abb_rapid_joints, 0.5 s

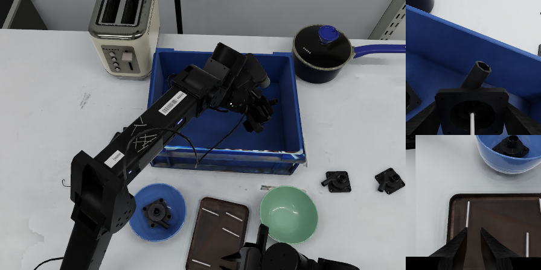R joints 70 59 29 -12 -2 -8, 100 -14 59, 19 73 -66, 97 -23 2, 14. L joints -33 132 124 -44 29 21, 433 -96 124, 16 -71 -69, -92 -36 15, 54. Camera 41 32 776, 44 1 -90, 3 -100 0
T_ROB_R: MoveAbsJ [70.5,59.0,29.5,-11.8,-1.6,-7.6], vmax, fine, tool0;
T_ROB_R: g_MoveTo 14.3;
T_ROB_L: MoveAbsJ [-33.1,131.6,124.0,-43.9,28.9,20.7], vmax, fine, tool0;
T_ROB_L: g_MoveTo 53.6;

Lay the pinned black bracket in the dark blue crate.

T_ROB_R: MoveAbsJ [73.7,67.6,35.3,-17.0,2.3,-2.9], vmax, fine, tool0;
T_ROB_R: g_MoveTo 13.6;
T_ROB_L: MoveAbsJ [-35.5,138.9,128.6,-41.3,17.8,13.2], vmax, fine, tool0;
T_ROB_L: g_MoveTo 12.7;
